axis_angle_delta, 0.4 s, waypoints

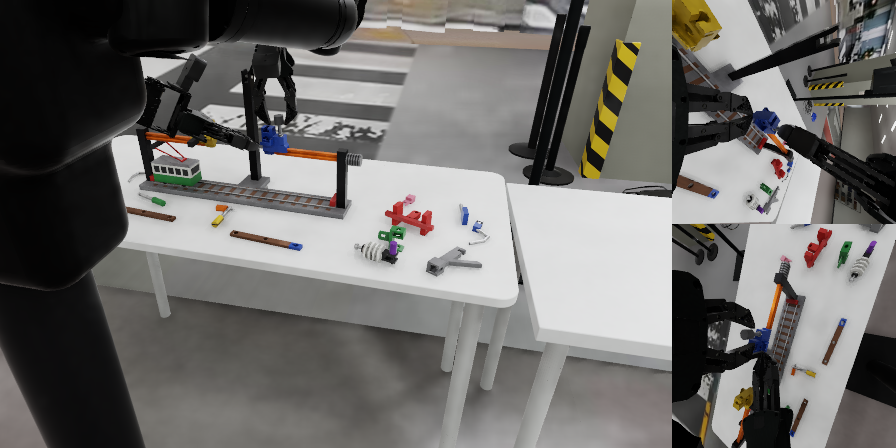R 583 -124 221, 26 6 -96, -22 97 0, 31. L 576 -62 157, 56 -67 -49, -76 -65 1, 0. Camera -420 -484 559, 84 19 -50, 22 -98 1

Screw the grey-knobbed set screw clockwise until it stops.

right position: 0.1 -0.4 0.5; rotation: 0.00 -0.01 1.00 31.7; gripper: 3.2
left position: 0.0 0.0 0.0
